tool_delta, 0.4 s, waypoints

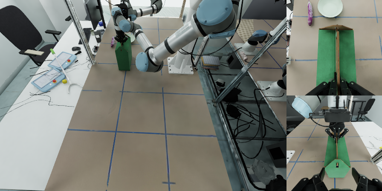R -189 658 1297, -3 71 -71, -100 1 5, 80. L -198 724 1107, 1 98 18, 100 0 -5, 6. Camera 996, 1 83 57, 100 -1 0

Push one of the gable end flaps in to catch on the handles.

R499501498500500500499 L501500499500499500494
